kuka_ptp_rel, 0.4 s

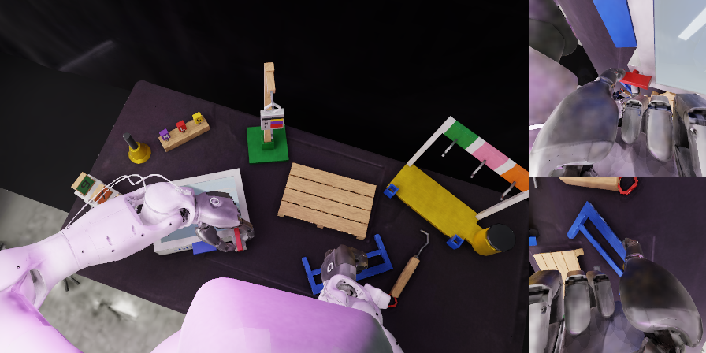R joints 9 -32 52 121 133 47 36, 346 -147 49, 33 -55 -77, -84 -54 3, 71, tips -62 -53 199, -58 -137 199, -27 -77 97, -7 -80 91, 11 -88 81. L joints 46 -63 22 100 -111 7 28, 325 137 77, -29 -41 -87, 81 -58 0, 23, tips -47 79 192, -47 111 193, -27 77 97, -6 80 92, 12 87 83. Camera 179 28 1032, 32 10 -94, 28 -96 0

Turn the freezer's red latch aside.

R: GRIP(73.9)
L: PTP_REL {A1 -2.73, A2 -1.42, A3 0.74, A4 4.23, A5 2.92, A6 -1.67, A7 -9.67}
L: GRIP(21.8)
